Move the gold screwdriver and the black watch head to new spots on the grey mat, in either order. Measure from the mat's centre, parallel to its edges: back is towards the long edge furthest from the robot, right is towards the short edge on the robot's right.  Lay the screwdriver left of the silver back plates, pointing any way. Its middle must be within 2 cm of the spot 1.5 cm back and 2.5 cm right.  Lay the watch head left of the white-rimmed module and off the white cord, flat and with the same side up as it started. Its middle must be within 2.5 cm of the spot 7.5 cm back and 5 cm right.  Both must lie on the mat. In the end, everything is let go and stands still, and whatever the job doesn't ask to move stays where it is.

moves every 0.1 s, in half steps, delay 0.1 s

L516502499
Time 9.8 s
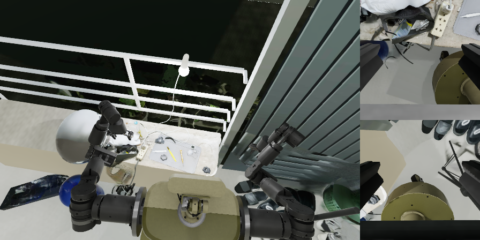C557 R622788364498600495569498428079e597752329 L417775388502600501600498493079e391741351

R490502498 L534500500503502500500
R490502498 L562502498507504499500e513496507
R494500500 L586504497509506497500e518494510
R494500500 L610506496507508499500
R494500500 L626508495510508499500
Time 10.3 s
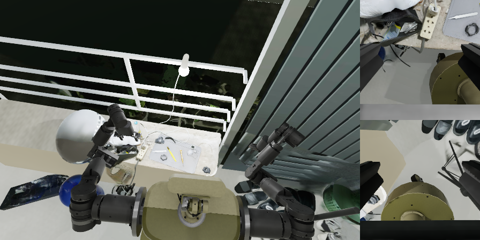C557 R622788364498600495569498428079e597752329 L434777387502600505599498490079e397741353

L636508493511510497500
L636510493511510497500e568492515
L636512493510508499500e566486514
L633514493510508499500
L634514492511510497500
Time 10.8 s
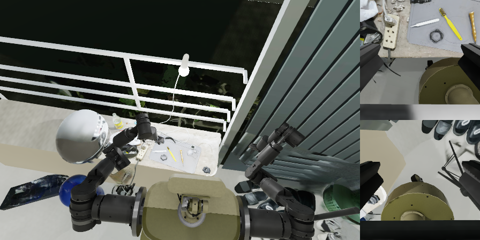C557 R622788364498600495569498428079e597752329 L468781386504599514598499482079e417741355

L636516491511510497500
L636518491511508497500
L634520492510508499500
L629520492509508497500
L626518492510508496500
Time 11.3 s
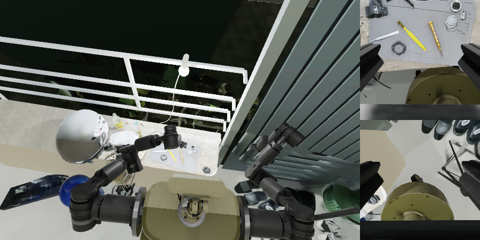C557 R622788364498600495569498428079e597752329 L501787383506597522597500475079e438739353

L605516493509506497500e574492473
L586512494507504499500e565492473
L561508497504504499500
L544502496
L521498499
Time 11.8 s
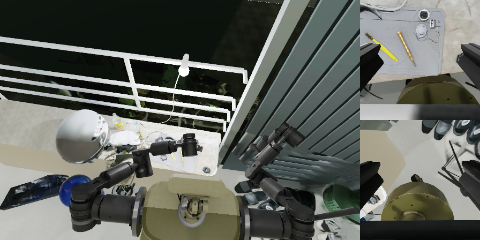C557 R622788364498600495569498428079e597752329 L521791382508596527596500471079e451736348

L508496500
L504496501
L506496500
L504496499
L506496500
L503498500
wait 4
L497512503500496500481
L493524504499494499481
L486548505496486496486
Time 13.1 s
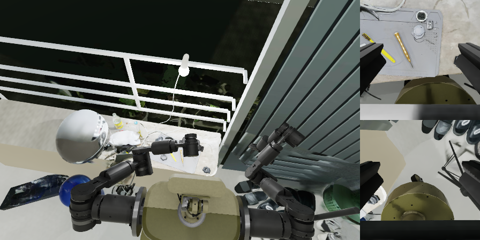C557 R622788364498600495569498428079e597752329 L521792383508596527596500473057e450737348

L477570508493480496500e485552476
L470594512489474494505e481562469
L466608514487468493500
L464606512489470494500
L467598512489474494500
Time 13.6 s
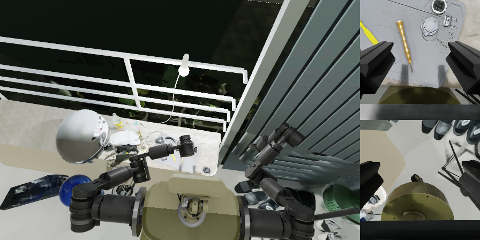C557 R622788364498600495569498428079e597752329 L514816386508598520600493497058e445748343

L474580511490478496500
L480564508492482497500e496526479
L486542505496488499500e500520480
L490528501497492497500
L496512501
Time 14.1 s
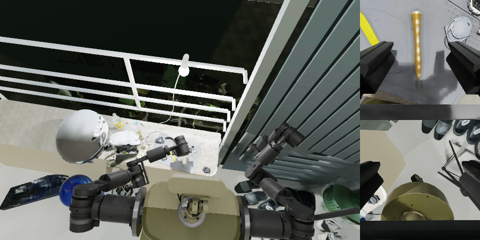C557 R622788364498600495569498428079e597752329 L509831388509598516599490512058e442754340

L497504500
hold
hold
L501510499500500500475
L501520499499500501475
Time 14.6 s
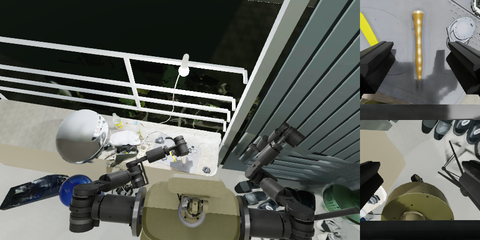C557 R622788364498600495569498428079e597752329 L508832388509598515599489513052e441755339

L501524499499500501482
L501522499
L500516500500500500505
L500512500
L500506500
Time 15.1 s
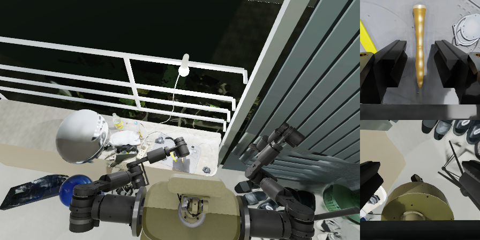C557 R622788364498600495569498428079e597752329 L508837388508599515599490514032e442755338

hold
hold
hold
L500502500501500501490
L500504500501500501490
L500502500500500500493
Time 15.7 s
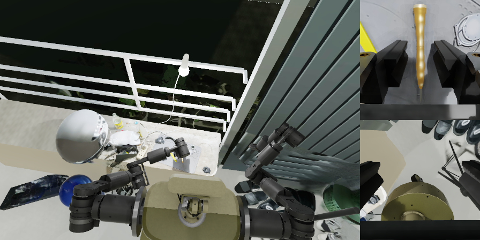C557 R622788364498600495569498428079e597752329 L508838388507599515599491513020e442755338

L500502500
L500504500
L500506500
L500506500
hold
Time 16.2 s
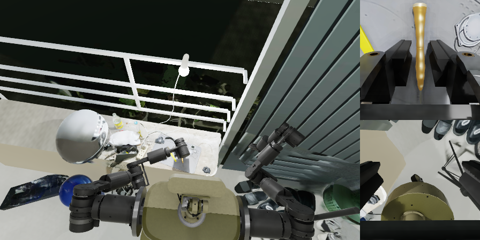C557 R622788364498600495569498428079e597752329 L508839388507599515599491513021e442756338

L500502500
L500500500
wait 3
L500500500500500500494
L500500500500500500494
L501500499500500500489
L503500500500500500491
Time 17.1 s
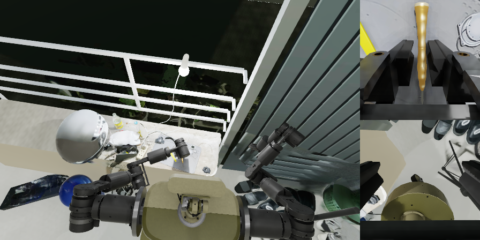C557 R622788364498600495569498428079e597752329 L508839388506599515599492513014e442756338

L501500501500500500493
L500500500500500500494
L499498499500500500495
L500500500500500500495
L500500500500500500504
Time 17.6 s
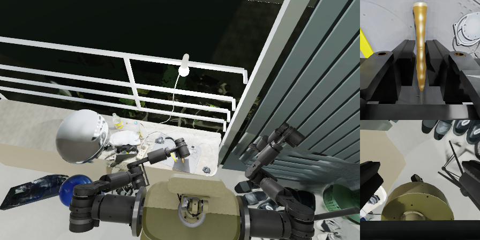C557 R622788364498600495569498428079e597752329 L509838388508599515599490513012e443756338

hold
hold
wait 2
L500490500
L500482500
L496468507500492500500
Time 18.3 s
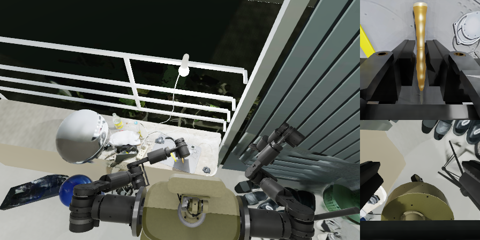C557 R622788364498600495569498428079e597752329 L509837387508599515599491513012e442755338

L491456511500486500500
L481464529501476499500
L471476545501466499500
L473496543500470500500
L475512538500478500500
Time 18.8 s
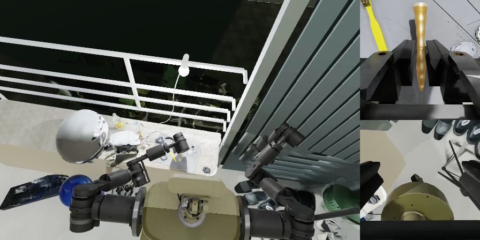C557 R622788364498600495569498428079e597752329 L503830395504599516593491535012e442753341

L487516521500488500500
L497516508
L501510501e491494508
Le490496510
hold
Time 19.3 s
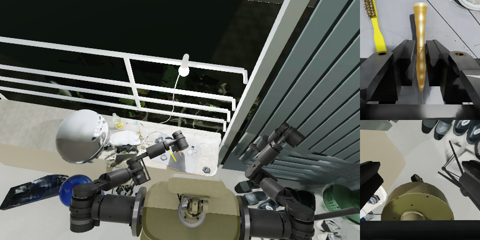C557 R622788364498600495569498428079e597752329 L501833397503599517591491540012e442751342

hold
hold
L501508501
L504518501
L503520500
L503518500
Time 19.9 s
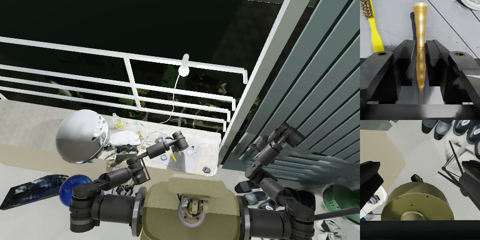C557 R622788364498600495569498428079e597752329 L502836398503599517591490540012e443751342

L501514501
L500508500
hold
hold
hold
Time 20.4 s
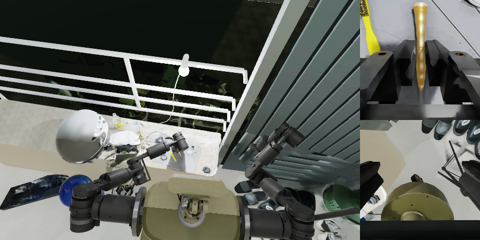C557 R622788364498600495569498428079e597752329 L502838398503599517591490540012e443751342

hold
L500500500500500500514
L501498501500500500513
L500498500500500500511
hold
hold
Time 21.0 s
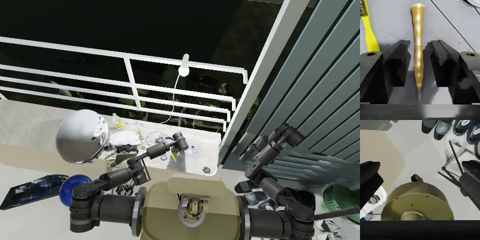C557 R622788364498600495569498428079e597752329 L502838398503599517591490540023e443751342

hold
hold
L500486500500500500540
L501472499500500500540
L516452490501504499533
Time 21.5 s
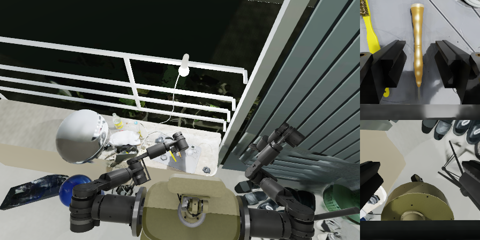C557 R622788364498600495569498428079e597752329 L502835398503599517591490540053e443751342

L529438481501506499513
L550458465507530499500
L569482453513554496500
L564500451514562495500
L557504458514562495500
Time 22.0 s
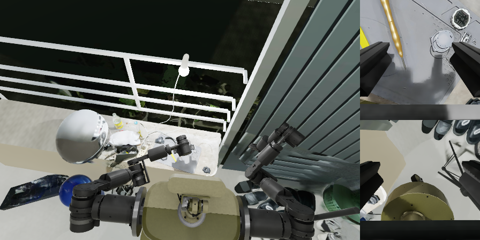C557 R622788364498600495569498428079e597752329 L516826389513597522599486506065e443753340

L551504461516560496500
L550504463516560496500e492532472
L549504464516562496500e495534466
L549504464514560495500
L549502464514562495500
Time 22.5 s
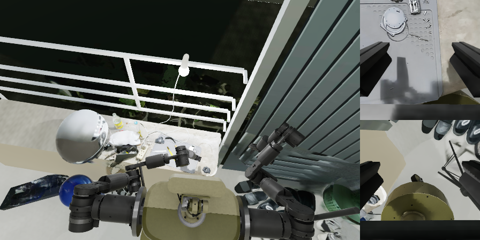C557 R622788364498600495569498428079e597752329 L530827379531592523584485448065e439759336

L546504467513562496500e496514487
L550502465513560496500e506514480
L553502460514558495500
L553502460514558495500
L554504461513558496500e521498490
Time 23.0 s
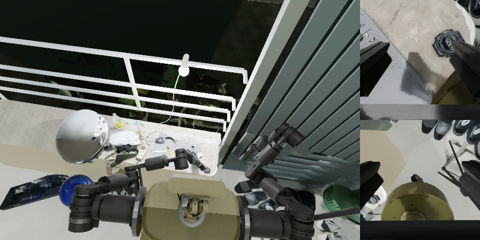C557 R622788364498600495569498428079e597752329 L543828369545588513540493409065e439761334

L550508465510546496500e531504478
L547512465507536496500
L529518478506526497500
L514520489504514499500e519510476
L506512494501506499500e514512475
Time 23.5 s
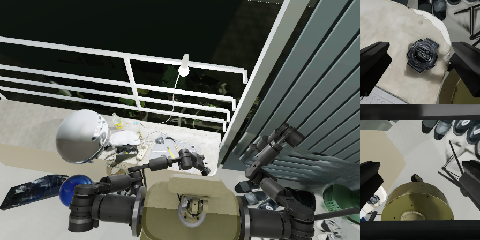C557 R622788364498600495569498428079e597752329 L553831364550586505509500400065e444760333

L503504494
hold
hold
hold
L500514500
L500526500
